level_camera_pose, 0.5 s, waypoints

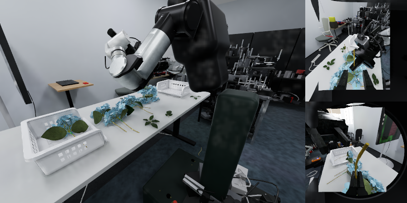R -77 121 926, -90 17 -40, -40 0 91, 1. L -91 51 874, 35 42 84, 92 -2 -38, 35. Camera 451, 0 37 93, 100 0 0
R481530481410517460460500591001 L477513468535542584592498462035

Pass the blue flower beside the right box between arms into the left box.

R481530481410517460460500591000 L482520481536542584592499461035
